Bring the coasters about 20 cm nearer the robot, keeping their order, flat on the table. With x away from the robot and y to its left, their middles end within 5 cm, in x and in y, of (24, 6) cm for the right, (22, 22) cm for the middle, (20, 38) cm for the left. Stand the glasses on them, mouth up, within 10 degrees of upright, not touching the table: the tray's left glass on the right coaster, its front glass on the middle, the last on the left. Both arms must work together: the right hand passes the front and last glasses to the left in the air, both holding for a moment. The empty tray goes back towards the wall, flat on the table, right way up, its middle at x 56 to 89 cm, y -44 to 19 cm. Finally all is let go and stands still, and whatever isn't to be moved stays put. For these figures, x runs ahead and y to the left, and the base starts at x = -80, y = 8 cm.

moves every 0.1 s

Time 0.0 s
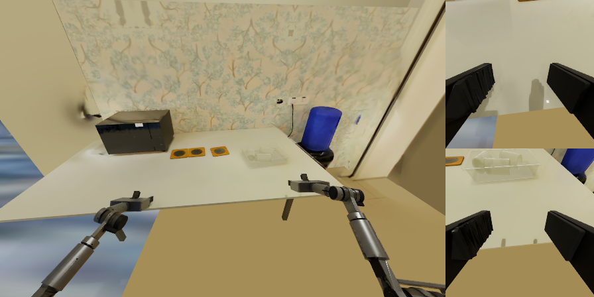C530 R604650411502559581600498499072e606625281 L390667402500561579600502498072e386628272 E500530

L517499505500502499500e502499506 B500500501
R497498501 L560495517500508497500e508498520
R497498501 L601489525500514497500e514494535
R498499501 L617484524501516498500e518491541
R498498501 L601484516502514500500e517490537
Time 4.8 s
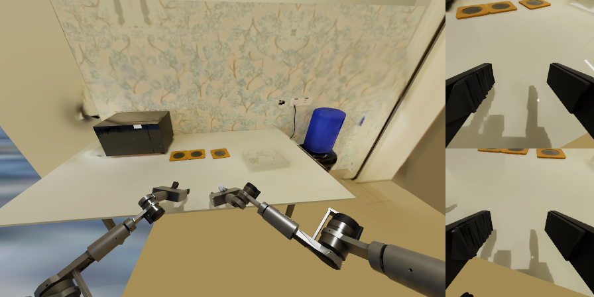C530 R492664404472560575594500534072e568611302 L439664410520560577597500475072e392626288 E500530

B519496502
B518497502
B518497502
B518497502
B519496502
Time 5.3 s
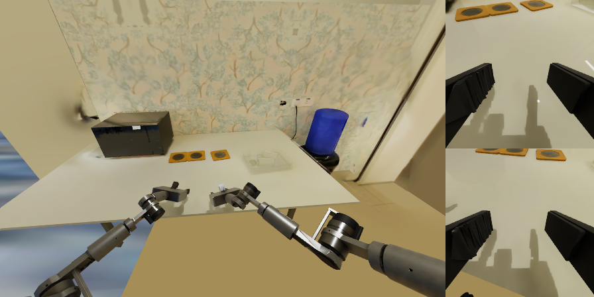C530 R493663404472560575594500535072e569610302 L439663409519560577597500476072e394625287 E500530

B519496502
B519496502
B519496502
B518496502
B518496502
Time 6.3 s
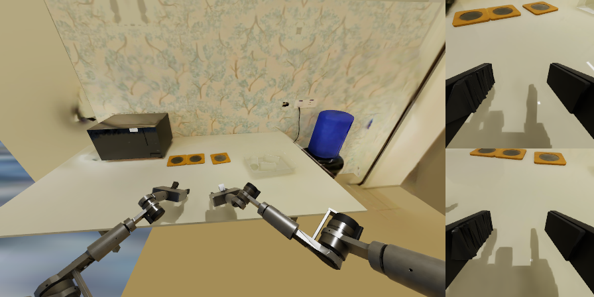C530 R494661406472560574594500535072e570609304 L440661411519560577597500476072e395623289 E500530

B518497502
B518497502
B518497502
B519496503
B519496502
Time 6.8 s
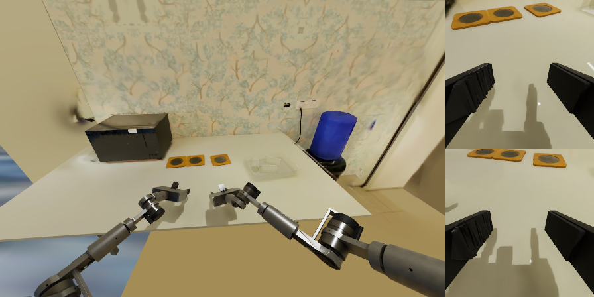C530 R494661405471560574593500536072e571608304 L440660410518560578597500477072e396623287 E500530

B519496502
B519496502
B518496502
B518496502
B518496502
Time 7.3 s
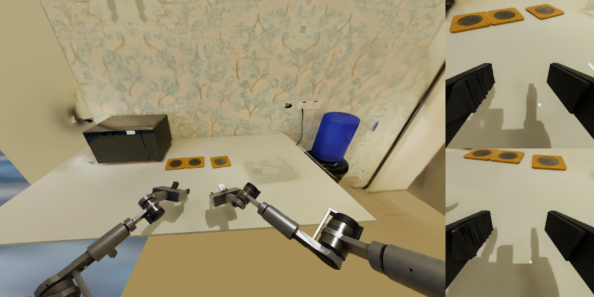C530 R492661406472560575594500534072e568608304 L439660412520560577597500475072e392623290 E500530

B518496502
B519496502
B519496502
B519496502
B519496502
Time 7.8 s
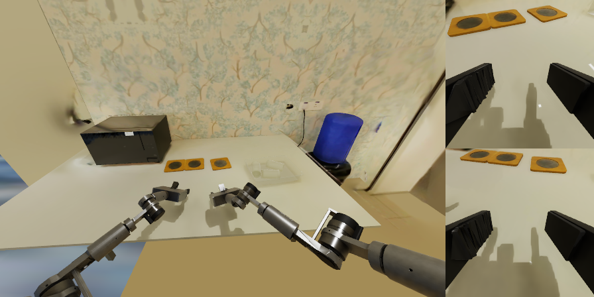C530 R495662404471560574593500536072e573609303 L442661409519560577597500477072e397624287 E500530

B518496502
B518497502
B518497502
B519497502
B519496502
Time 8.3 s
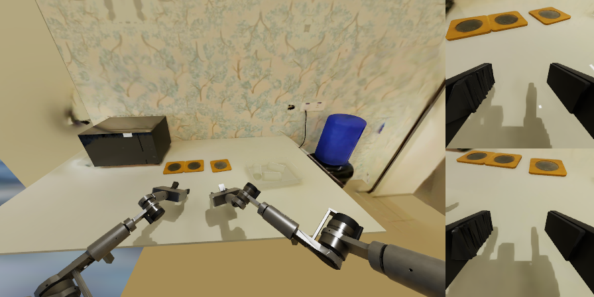C530 R490663404472560575594500535072e566610302 L437662410519560577597500476072e391625288 E500530

B519496502
B519496502
B518496502
B518496502
B518496502
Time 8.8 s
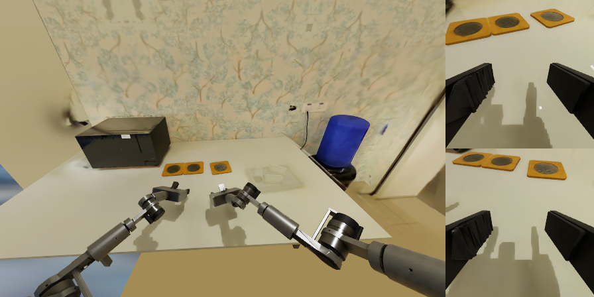C530 R498664404472560575594500535072e573612302 L444664410520560577597500475072e398626288 E500530

B518496502
B519496502
B519496502
B519496502
B519496503
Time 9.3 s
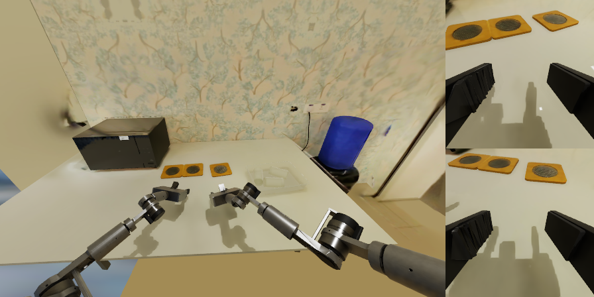C530 R491659407471560574593500536072e568607305 L438659412519560577597500477072e393621289 E500530

B518497502
B518497502
B518497502
B519496502
B519496502
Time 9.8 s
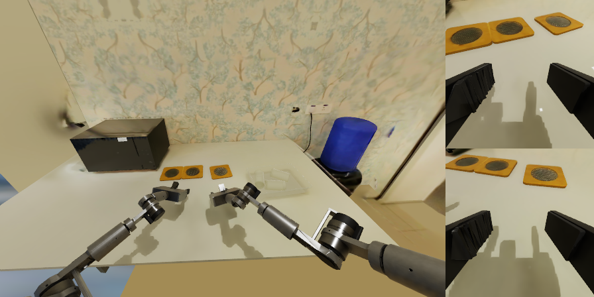C530 R491661404472560574594500535072e567608302 L437661409519560577597500476072e392623287 E500530

B519496502
B518496502
B518496502
B518496502
B519496502
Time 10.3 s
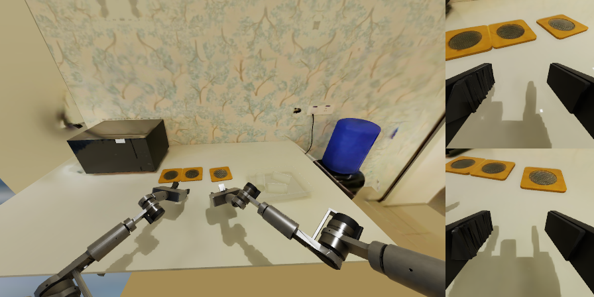C530 R494662404472560575594500535072e570609302 L440662410519560577597500476072e395624287 E500530

B519496502
B519496502
B519496502
B518496502
B518496502
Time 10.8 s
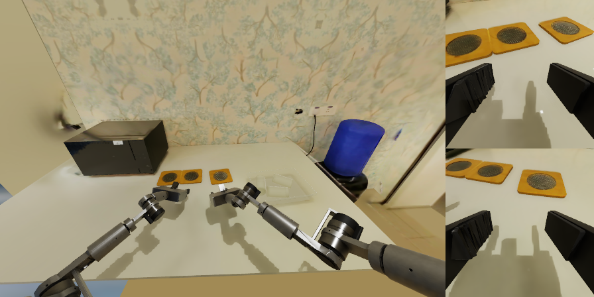C530 R493662406472560574594500535072e569609304 L439662412519560577597500476072e394624290 E500530

B518496503
B518497503
B519497502
B519497502
B519496502
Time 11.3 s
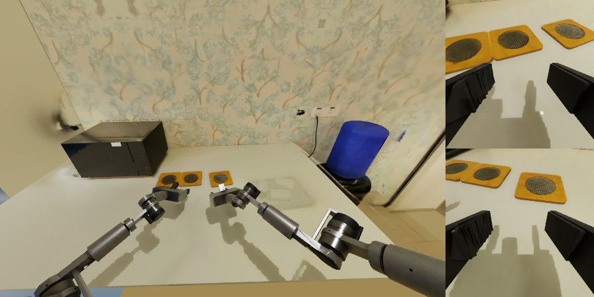C531 R493665404472560575594500535072e569612302 L439664409519560577597500476072e393627287 E500530

B519496502
B518496502
B518496502
B518496502
B518496502
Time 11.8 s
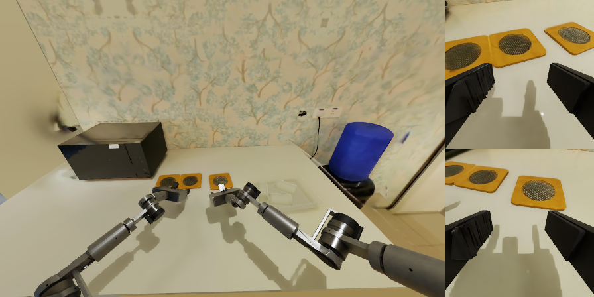C531 R493668402472560574594500535072e570616300 L440668407519560577597500476072e394630285 E500530

B519496502
B519496502
B519496502
B518496502
B518496502
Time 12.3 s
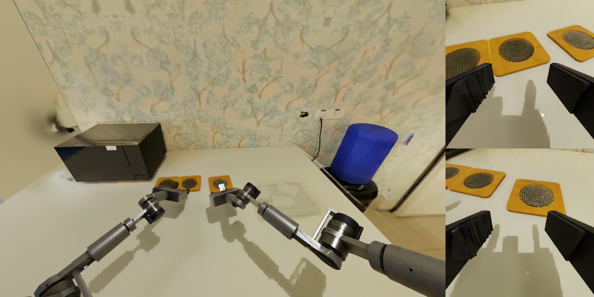C530 R493661404471560574593500537072e571608303 L439661409518560578597500478072e396623286 E500530

B518496502
B518496502
B519496502
B519496502
B519496502
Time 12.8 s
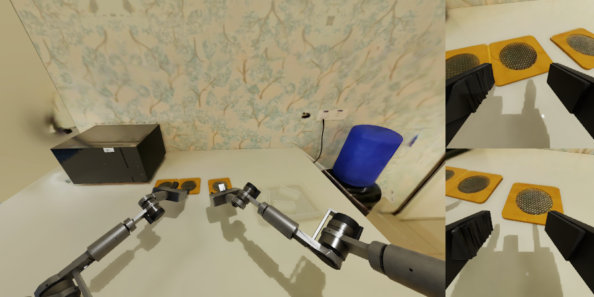C530 R494660403473560575594500534072e569607300 L441660409520560577597500475072e394622287 E500530

B519497502
B518497502
B518497502
B518496502
B519496502
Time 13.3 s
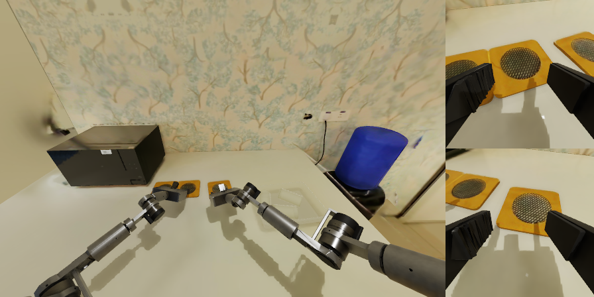C530 R494659410472560574594500535072e571607308 L441659415519560577597500476072e396621293 E500530

B519496502
B519496502
B519496502
B518496502
B518496502
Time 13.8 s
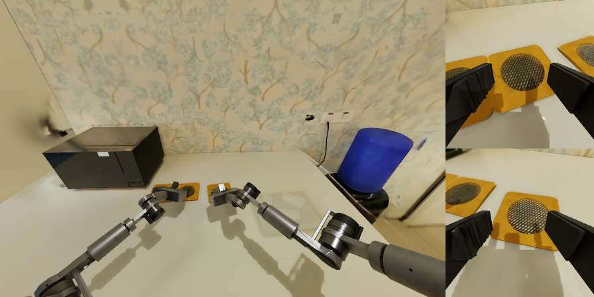C530 R493663405472560575594500535072e569610303 L440663411520560577597500475072e394625289 E500530

B518496502
B518496502
B519496502
B519496502
B519496502
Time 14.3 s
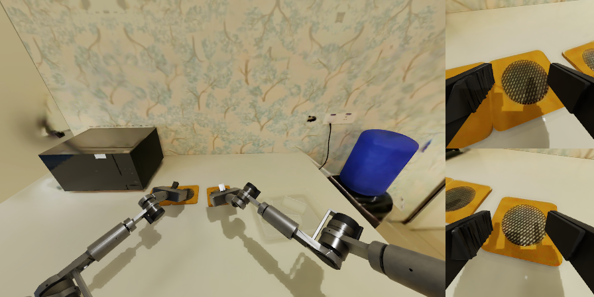C530 R495662405472560574593500536072e571609303 L441661410519560577597500476072e396624287 E500530

B519496502
B518496502
B518496503
B513497502
B509498501
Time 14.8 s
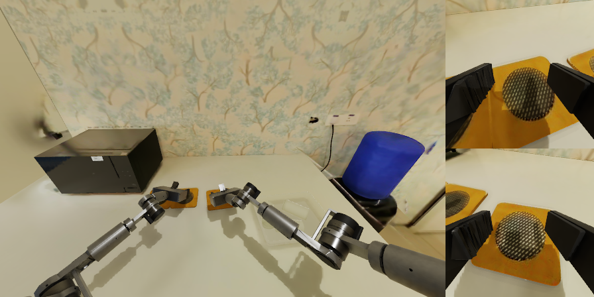C529 R493662405472560574594500535072e570609303 L439662410519560577597500476072e394624288 E500531

hold
hold
hold
E460594
E460594
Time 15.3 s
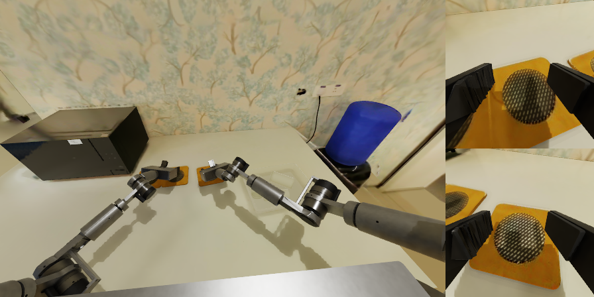C539 R477662403464560571589500545072e564609310 L423661403511560579599500486072e391624277 E495540

E485549
E499510
hold
hold
R501505499 L502505499
R502510497 L505510497
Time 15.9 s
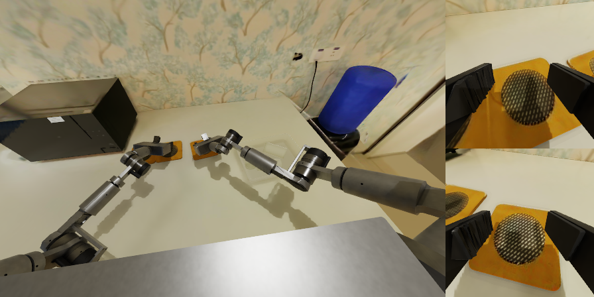C549 R471659398461560570588500548072e561606308 L418659396508560580599500490072e390621268 E492549

R503512496 L507512496
R503513496 L507513496e494499499
R503513496 L506513496e491498500
R503512496 L505512495
R503511497 L506511496
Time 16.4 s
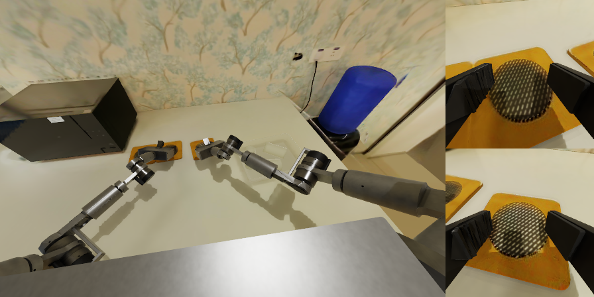C549 R472665396461560570588500548072e562607306 L421665394508560580599500490072e389621267 E492549

R502510498 L504510498
R500508499 L501508499e492498503
R500507500 L500507500e489497504
R500506500 L499507500
R503504494500501500500 L502504494
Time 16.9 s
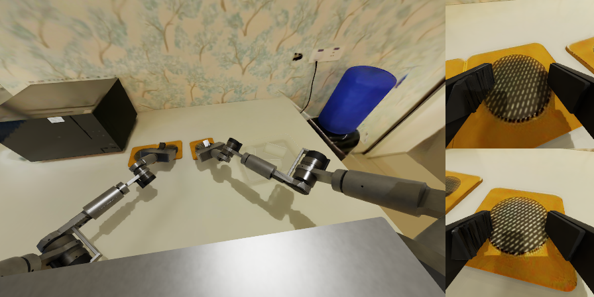C549 R472665393461559570587500549072e562604303 L422664391508559580600500490072e388617264 E492549

R506503489500502500500e508507497 L505503488499501500500
R506503486499502500500e510508497 L506503486e492501493
R506502486499502500500 L506503486500501501500e491500493
R506502487500503500500 L505503487
R507503486500503500500 L506503486499502500500
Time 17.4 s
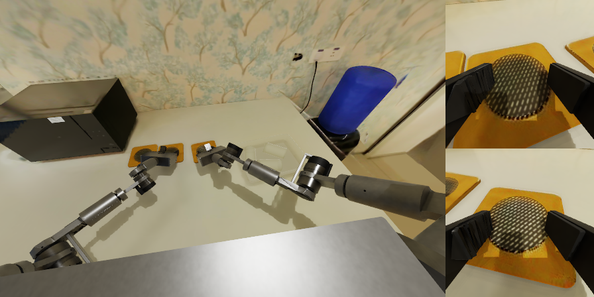C549 R475665386464559572589500545072e565608300 L425664384509559580599500489072e386618260 E492549

R505503489 L505503488
R505503489499502500500 L504503489
R506502487 L505503487
R506502486499502500500e508505500 L506503486500501501500e491499494
R506503487500503500500e508503502 L506503486e489498496
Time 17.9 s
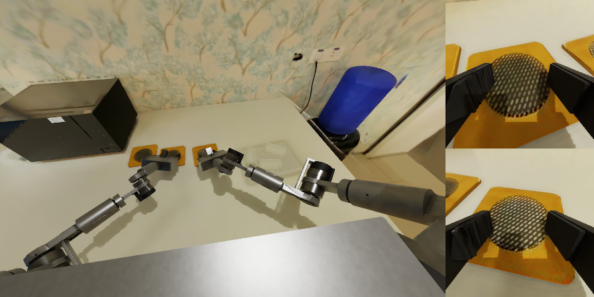C549 R477665380466559573591500542072e568611297 L428664378510559580599500488072e384618256 E492549

R506502487500503500500 L506503486
R506502486 L506503486499502500500
R505502489500502500500 L506503488
R505503489500503500500 L505503489
R506503487e506502503 L505503487
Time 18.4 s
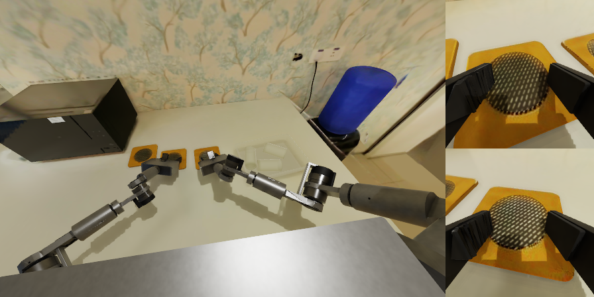C549 R480665374469559575593500538072e570614294 L431664372511559580599500486072e383619253 E492549

R506502486499502500500e508502505 L506503486500501501500e492499495
R506502487 L506504485e490498496
R506503487499503500500 L506504485499502501500
R507502487500503500500 L506503486
R505502488 L505503489
